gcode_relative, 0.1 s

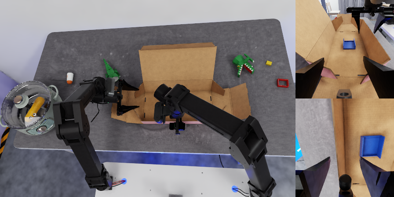R 270 -5 78, 3 -1 -100, 100 -4 3, 60. L 358 181 96, 5 -95 -30, -100 -5 -2, 80. Camera -13 2 944, 40 14 -91, 4 -99 -13

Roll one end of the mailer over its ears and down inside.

T1 G91 G1 X2.4 Y-19.4 Z10.7 A1.6 B3.1 C-4.7 S60.1
T2 G91 G1 X0.0 Y0.0 Z0.0 A-0.3 B0.0 C0.0 S80.0
